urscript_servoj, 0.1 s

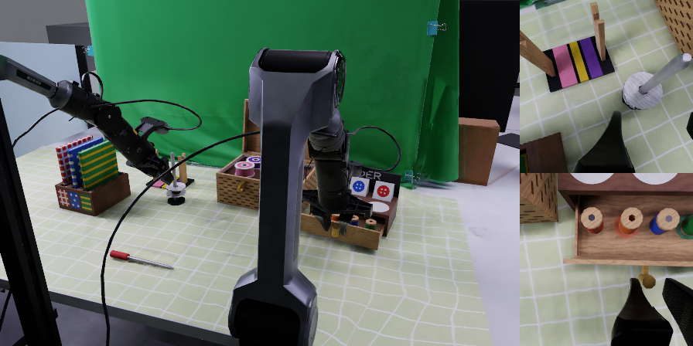R joints 1 100 -56 -5 28 11, 378 -309 56, 36 -4 -93, -13 -99 0, 27. L joints -22 105 -65 3 20 -3, 421 131 89, 53 -20 -82, -37 -93 -1, 65. Camera -370 -413 490, 87 31 -39, 34 -94 0
servoj([0.0113, 1.7487, -0.9730, -0.0789, 0.4971, 0.1852]) # right
rq_move(185) # right
servoj([-0.3890, 1.8291, -1.1298, 0.0565, 0.3504, -0.0469]) # left
rq_move(89) # left

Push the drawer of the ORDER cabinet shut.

servoj([0.0038, 1.8147, -1.0049, -0.0832, 0.4563, 0.1907]) # right
rq_move(186) # right
rq_move(88) # left
